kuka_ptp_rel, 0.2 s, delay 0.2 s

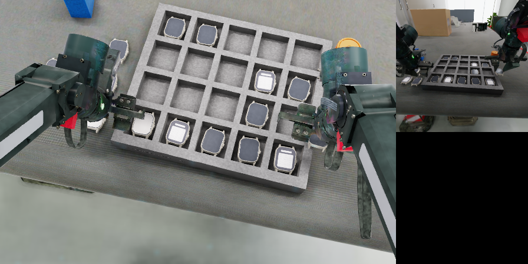R joints 12 131 107 -49 4 15, 491 -150 68, 24 -2 -97, 4 100 -1, 38. L joints -6 120 81 -31 -1 -1, 456 236 49, 31 -2 -95, 2 100 -1, 50. Camera 178 1 803, 34 8 -94, 22 -97 0

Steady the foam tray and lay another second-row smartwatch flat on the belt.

R: PTP_REL {A1 -1.80, A2 -2.44, A3 -3.93, A4 1.96, A5 -0.34, A6 -1.83}
R: GRIP(27.2)
L: PTP_REL {A1 0.08, A2 -0.01, A3 -0.01, A4 0.00, A5 0.03, A6 0.07}
L: GRIP(50.9)
